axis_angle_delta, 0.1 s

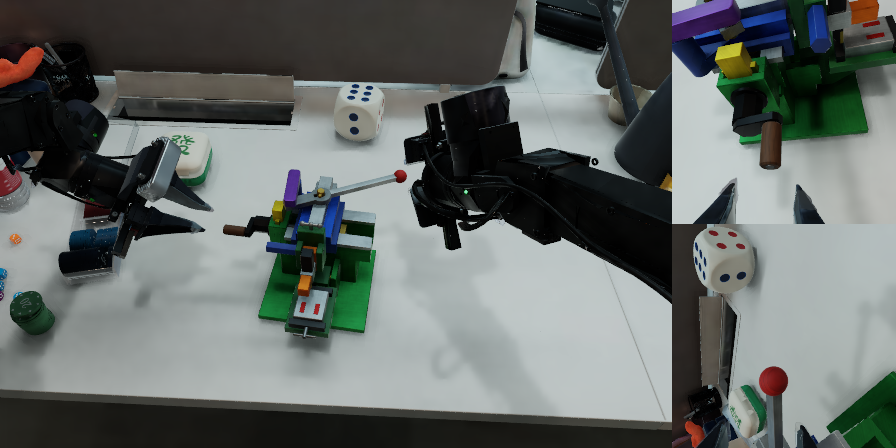R 472 -101 169, 73 31 -61, -57 -23 -79, 35. L 427 180 120, 6 -86 -52, -96 9 -26, 30. Camera -32 -36 616, 68 5 -73, 7 -100 0

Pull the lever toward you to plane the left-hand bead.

done
